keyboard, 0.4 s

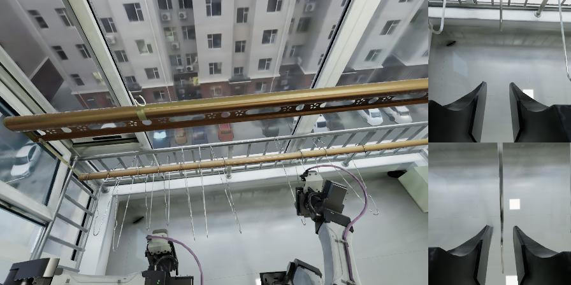R 312 765 304, -4 73 68, 100 -1 7, 29. L -188 782 160, -10 50 86, 99 -1 12, 29. Camera 859, -2 78 63, 100 3 0

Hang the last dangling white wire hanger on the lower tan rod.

R> r21 s22
